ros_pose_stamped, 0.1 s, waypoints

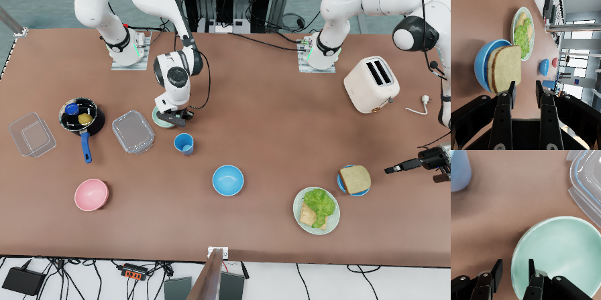R 383 -202 55, -5 -20 -98, -27 -94 20, 37. L 649 675 160, 24 -88 -41, 12 -39 91, 32. Camera 868 35 1036, -32 -1 -95, -2 100 0
right_pose: {position: {x: 0.3829, y: -0.2025, z: 0.0551}, orientation: {x: 0.985, y: -0.137, z: -0.010, w: 0.101}}
right_gripper: {position: 0.0365}
left_pose: {position: {x: 0.6493, y: 0.6754, z: 0.1597}, orientation: {x: 0.831, y: 0.115, z: 0.069, w: 0.539}}
left_gripper: {position: 0.0320}

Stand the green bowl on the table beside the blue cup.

right_pose: {position: {x: 0.3832, y: -0.2010, z: 0.0511}, orientation: {x: 0.987, y: -0.135, z: -0.016, w: 0.090}}
right_gripper: {position: 0.0357}
left_pose: {position: {x: 0.6491, y: 0.6753, z: 0.1597}, orientation: {x: 0.831, y: 0.118, z: 0.072, w: 0.538}}
left_gripper: {position: 0.0323}
